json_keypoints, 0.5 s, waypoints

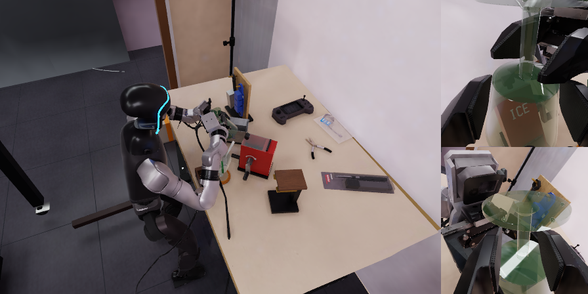R 294 80 224, 34 93 -11, 84 -25 49, 34. L 308 65 200, 32 -89 32, -85 -42 -31, 59. Camera 29 -636 965, 23 60 -77, 93 -36 0
{"right": {"points": [252.7, -31.7, 237.8, 271.5, 86.9, 211.1, 316.6, 73.4, 237.4]}, "left": {"points": [269.0, 172.0, 161.5, 273.8, 48.5, 187.8, 341.4, 81.8, 212.6]}}

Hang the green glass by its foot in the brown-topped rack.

{"right": {"points": [253.2, -31.1, 239.0, 287.0, 83.0, 221.0, 303.6, 77.9, 230.9]}, "left": {"points": [269.1, 172.2, 160.9, 291.2, 57.2, 193.6, 324.2, 73.5, 205.6]}}
